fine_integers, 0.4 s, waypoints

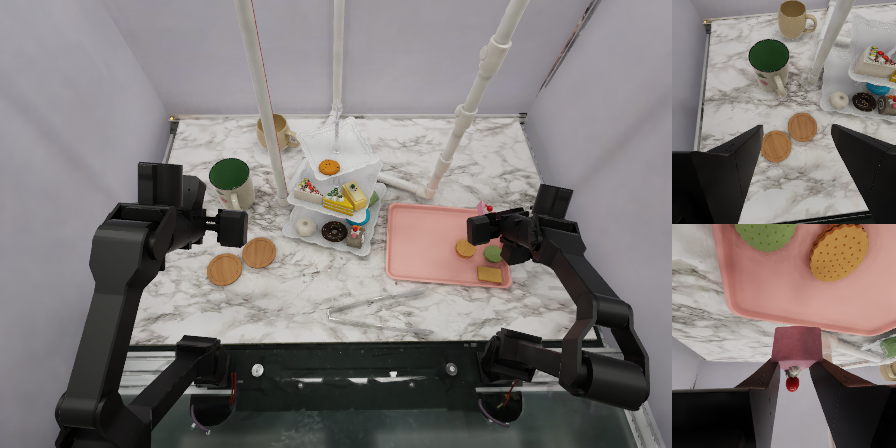R 329 -338 105, 69 14 -71, -20 98 0, 23. L 239 280 256, 60 -6 -79, -11 -99 0, 62. Camera -106 44 850, 49 -1 -87, -1 -100 0
32909,-33828,10510,-2363,23574,989,2294,23910,28037,25588,29401,-1605,9957,6204

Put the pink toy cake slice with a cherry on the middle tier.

35778,-20942,16938,-6917,22404,2947,1853,23915,28044,25599,29380,-1614,9983,6199
